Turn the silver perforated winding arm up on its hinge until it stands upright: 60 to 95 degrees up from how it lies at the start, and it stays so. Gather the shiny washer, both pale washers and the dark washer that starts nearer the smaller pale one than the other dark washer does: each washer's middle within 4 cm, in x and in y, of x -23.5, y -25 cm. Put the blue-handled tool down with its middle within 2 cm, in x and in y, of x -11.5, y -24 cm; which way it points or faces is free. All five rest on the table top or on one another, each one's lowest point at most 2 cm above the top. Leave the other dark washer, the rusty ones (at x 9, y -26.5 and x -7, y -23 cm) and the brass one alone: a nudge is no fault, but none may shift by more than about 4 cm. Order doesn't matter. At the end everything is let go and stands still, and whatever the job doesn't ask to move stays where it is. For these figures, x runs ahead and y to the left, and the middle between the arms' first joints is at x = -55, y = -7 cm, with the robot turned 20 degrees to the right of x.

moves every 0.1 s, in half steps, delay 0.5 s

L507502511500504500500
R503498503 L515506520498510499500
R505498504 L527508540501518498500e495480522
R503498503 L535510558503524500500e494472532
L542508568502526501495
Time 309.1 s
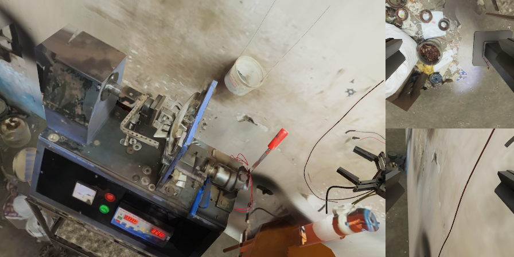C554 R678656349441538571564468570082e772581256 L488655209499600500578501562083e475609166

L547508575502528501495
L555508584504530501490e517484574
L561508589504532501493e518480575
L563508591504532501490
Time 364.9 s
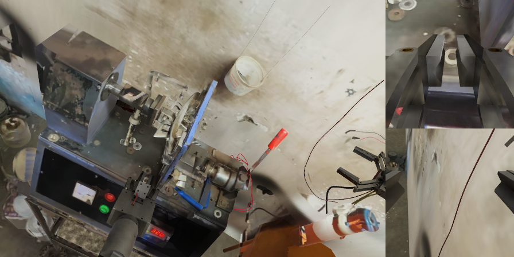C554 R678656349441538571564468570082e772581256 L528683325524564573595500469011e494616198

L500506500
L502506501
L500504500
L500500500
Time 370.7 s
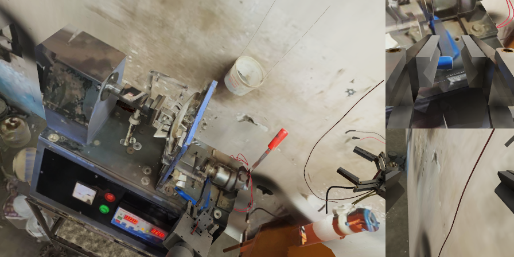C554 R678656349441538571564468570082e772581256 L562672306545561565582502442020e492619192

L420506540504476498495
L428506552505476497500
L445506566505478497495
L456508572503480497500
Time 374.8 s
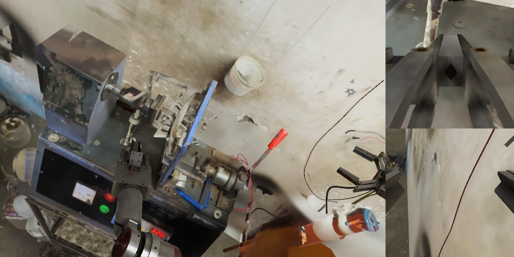C554 R678656349441538571564468570082e772581256 L518681348504555583600499495000e513622210

L503498505
L502500504
L501500506
L501498506
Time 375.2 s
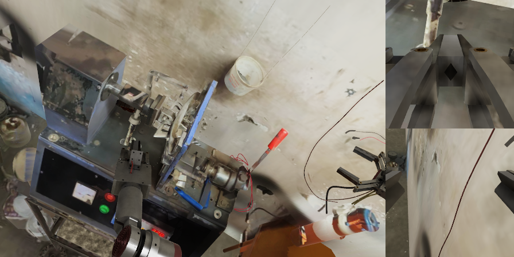C554 R678656349441538571564468570082e772581256 L518681349505555583600499495000e514621211

L501498506
L501498506
L503498505
L502498507
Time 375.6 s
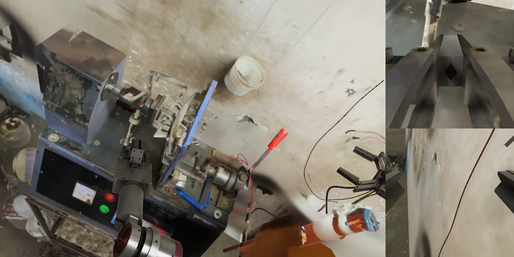C554 R678656349441538571564468570082e772581256 L518681350505555583600499495000e515620212

L501500506
L502498504
L502498504
L501500506
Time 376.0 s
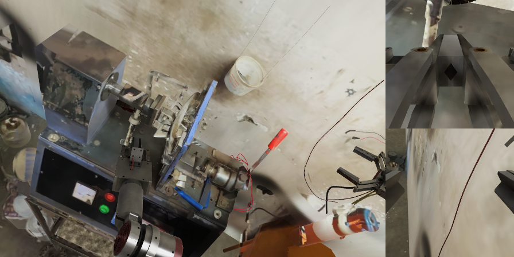C554 R678656349441538571564468570082e772581256 L518681351505555583600499495000e516619214

L502500504
L503502503
L502504501
L500502503
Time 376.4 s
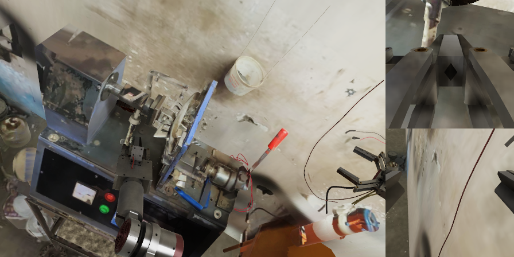C554 R678656349441538571564468570082e772581256 L518681352505555583600499495000e517618215

L500504503
hold
L502502501
L502502501
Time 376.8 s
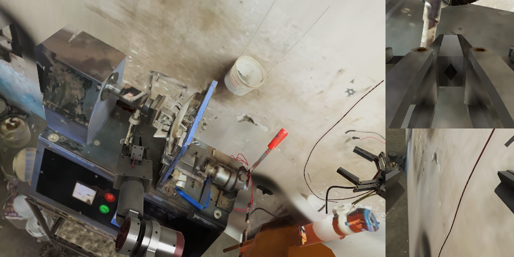C554 R678656349441538571564468570082e772581256 L518682352505555583600499495000e518618216

L502504501
L502504501
L502504501
L500504500
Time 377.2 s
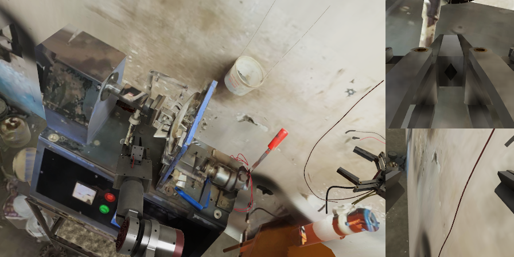C554 R678656349441538571564468570082e772581256 L518683353505555583600499495000e519618216

L500504500
L500504500
L503504500
L502504501
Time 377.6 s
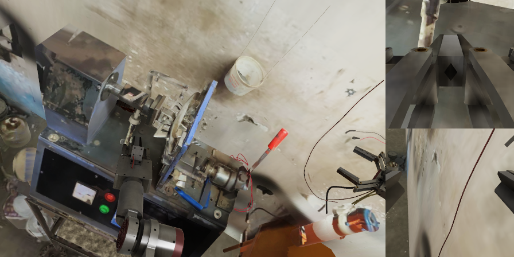C554 R678656349441538571564468570082e772581256 L518683353505555583600499495000e520617217

L500504500e499490507
L501504498e498490506
L500500500
L500500500
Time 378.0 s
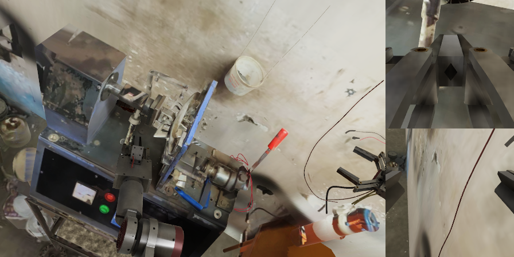C554 R678656349441538571564468570082e772581256 L518683353505555584600499495000e520617217

hold
hold
L504502493500502500500
L507502488
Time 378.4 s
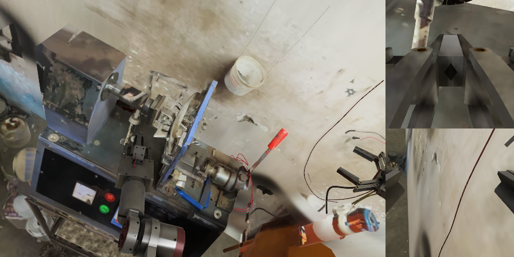C554 R678656349441538571564468570082e772581256 L520683354505554584600499494000e520616218

L507504479499506502500
L511506471499510502500
L508504468500508500500
L508504468500506500500
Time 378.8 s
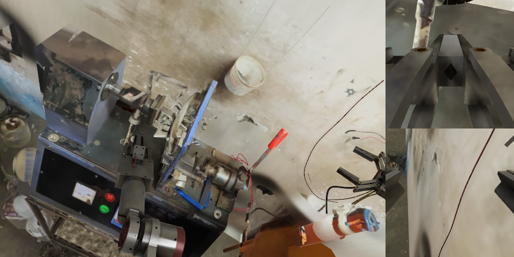C554 R678656349441538571564468570082e772581256 L520683354506554584600499494000e519616217

L510504475
L504504483499504502500
L503492490
L497476497
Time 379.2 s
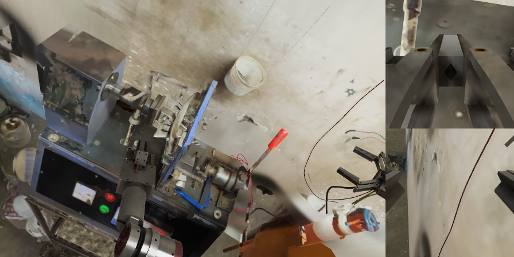C554 R678656349441538571564468570082e772581256 L523683349510554583599499488000e514619212

L496480499502502501508
L494488498504506501508
L487490497504506501518
L481492498502504501514
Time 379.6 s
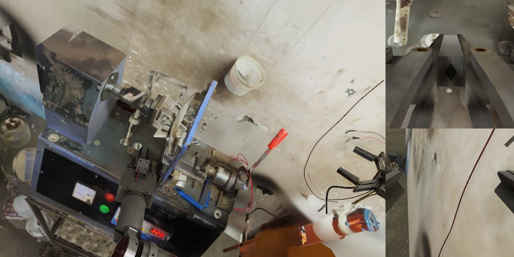C554 R678656349441538571564468570082e772581256 L525683344513555582599499485000e509621208

L483494504500502500516
L485494511498498499509
L491496514496498499505
L498500512
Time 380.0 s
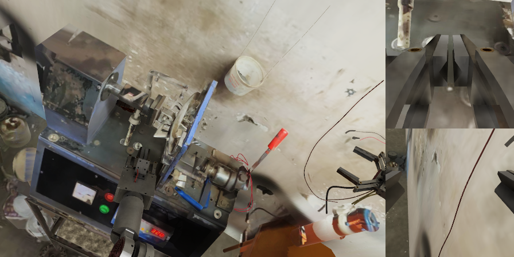C554 R678656349441538571564468570082e772581256 L524681344515554583598500482010e507620207

L501498508
hold
hold
hold
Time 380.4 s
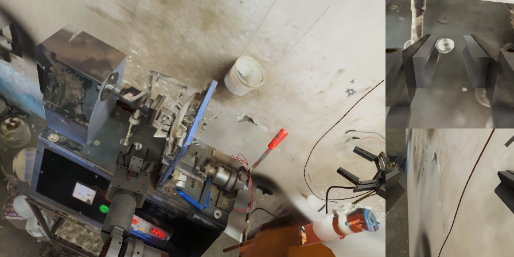C554 R678656349441538571564468570082e772581256 L521680345515555582598500482025e505617209

hold
L500498503498498499495
L499500504498496499495
L501500506500496500494
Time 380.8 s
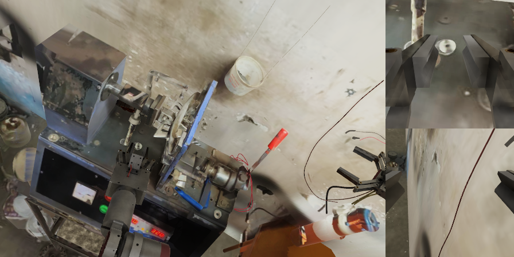C554 R678656349441538571564468570082e772581256 L521680346515556582598500482025e506615211

L500502503502498501494
L502500504502498501494
L499502504500496500495
L502502504
L502502504499498502500
L499500504
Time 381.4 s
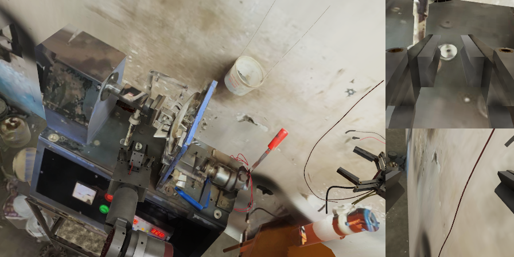C554 R678656349441538571564468570082e772581256 L520680347513556582599500484018e507615211

L502500504500498500500
L501500506501496498500
L502502504500496500500
L500502503
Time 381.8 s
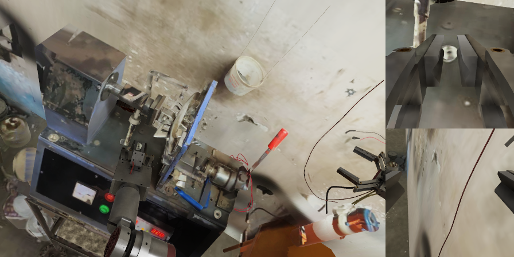C554 R678656349441538571564468570082e772581256 L520680348511556582599500487013e509616212

L500502503
L500504503
L502504504
L502504504
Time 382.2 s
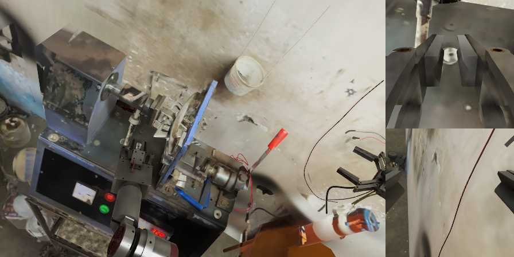C554 R678656349441538571564468570082e772581256 L520680349509555583599499490013e510617212

L503502503
L502502501
L500504503
L500504503
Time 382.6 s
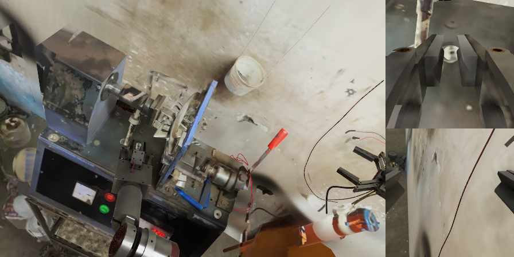C554 R678656349441538571564468570082e772581256 L520682349509556582600499490013e511617213

L502502504
L502504504
hold
L500502500
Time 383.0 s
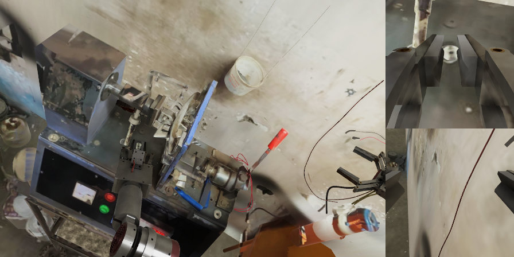C554 R678656349441538571564468570082e772581256 L520682349509556582599499490013e512617214

L500504500
L502504501
L502504501
L500506500
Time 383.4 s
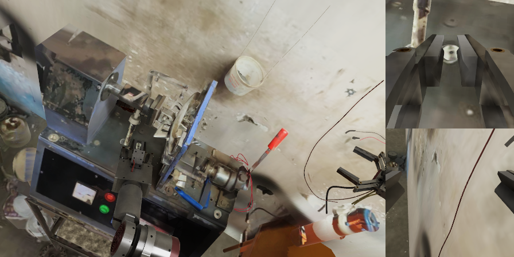C554 R678656349441538571564468570082e772581256 L520683350509556582600499490013e514616215

L500506500
L502504501
L502504501
L500506500
